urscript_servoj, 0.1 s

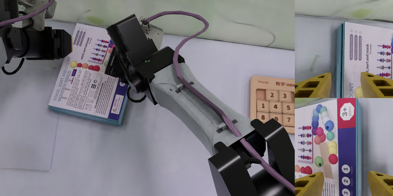R joints 38 119 88 -30 2 48, 402 78 71, 42 27 -87, -10 -93 -34, 51. L joints 11 109 73 -29 24 3, 443 243 75, 47 -34 -82, -7 -94 35, 34. Camera 56 -2 817, 35 4 -94, 11 -99 0
servoj([0.6646, 2.0727, 1.5414, -0.5204, 0.0382, 0.8352]) # right
rq_move(116) # right
servoj([0.1870, 1.8984, 1.2814, -0.4982, 0.4271, 0.0611]) # left
rq_move(163) # left

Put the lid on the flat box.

rq_move(115) # right
servoj([0.1915, 1.8984, 1.2942, -0.6412, 0.4634, 0.1339]) # left
rq_move(165) # left
